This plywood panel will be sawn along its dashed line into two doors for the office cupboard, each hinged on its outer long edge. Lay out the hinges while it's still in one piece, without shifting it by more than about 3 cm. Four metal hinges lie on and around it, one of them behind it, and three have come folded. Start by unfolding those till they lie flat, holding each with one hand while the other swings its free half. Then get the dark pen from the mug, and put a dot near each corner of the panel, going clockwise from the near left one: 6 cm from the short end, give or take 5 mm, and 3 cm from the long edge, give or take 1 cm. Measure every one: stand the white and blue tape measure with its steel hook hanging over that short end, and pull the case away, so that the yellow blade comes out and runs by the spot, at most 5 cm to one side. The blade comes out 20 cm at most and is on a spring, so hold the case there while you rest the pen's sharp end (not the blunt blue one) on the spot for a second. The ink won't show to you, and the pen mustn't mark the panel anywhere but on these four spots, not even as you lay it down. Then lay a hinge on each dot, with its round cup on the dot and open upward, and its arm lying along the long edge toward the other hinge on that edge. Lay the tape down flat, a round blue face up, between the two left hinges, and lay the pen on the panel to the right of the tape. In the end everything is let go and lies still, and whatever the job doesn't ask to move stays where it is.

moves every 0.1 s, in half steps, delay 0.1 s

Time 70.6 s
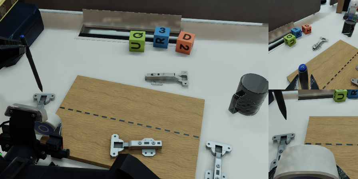C547 R445635350518528594598503481064 L443591369580525554556499417012

R502510480503512494490 L502492498502500502490
R511506493506510495490 L502494498
R514504500508508497490 L500496498
R514506500508506495490
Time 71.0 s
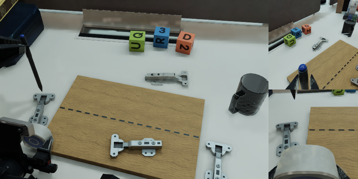C547 R443640346522529593597501477064 L443590369580525554556500417012

R514508500508506497490
R518502496508506497490
R524504495506504495490
R531504492 L500498498
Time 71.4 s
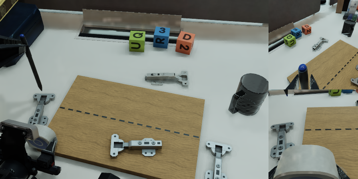C547 R445641346524526594597502475064 L443590369580525554556500417012

R535504492 L502498496
R547504489 L512510479
R555504486 L522526463
R563506483 L538544439
